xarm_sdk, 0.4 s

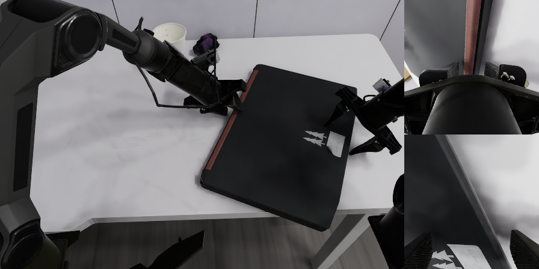R 226 -290 28, 12 41 -90, -75 -55 -36, 73. L 329 -60 32, 8 -63 -77, 31 75 -59, 38. Camera -184 36 593, 62 -3 -79, -8 -100 -2
right.set_servo_cartesian([225.8, -289.6, 27.9, -158.5, 14.0, -48.4])
right.set_gripper_position(618)
left.set_servo_cartesian([328.6, -59.8, 32.4, -142.7, 14.7, 168.4])
left.set_gripper_position(321)

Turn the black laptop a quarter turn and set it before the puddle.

right.set_servo_cartesian([228.9, -281.1, 22.2, -158.7, 14.1, -48.9])
right.set_gripper_position(621)
left.set_servo_cartesian([320.7, -72.5, 18.7, -142.8, 14.6, 167.7])
left.set_gripper_position(313)
